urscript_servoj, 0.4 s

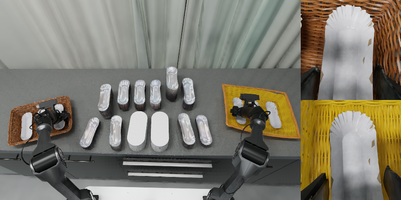R joints -32 112 -82 29 37 -40, 448 -491 42, 56 -4 -83, -10 -99 -2, 63. L joints 29 108 -77 -8 32 13, 418 502 41, 52 20 -83, 32 -95 -2, 63. Camera -106 -21 986, 56 2 -83, 0 -100 -2
servoj([-0.5511, 1.9462, -1.4252, 0.5023, 0.6481, -0.6942]) # right
rq_move(92) # right
servoj([0.4987, 1.8832, -1.3467, -0.1372, 0.5662, 0.2259]) # left
rq_move(90) # left

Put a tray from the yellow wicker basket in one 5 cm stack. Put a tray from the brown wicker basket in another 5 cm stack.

servoj([-0.4970, 1.7170, -1.4357, 0.3629, 0.8473, -0.5216]) # right
rq_move(107) # right
servoj([0.5117, 1.7224, -1.4218, -0.2476, 0.8339, 0.4141]) # left
rq_move(105) # left
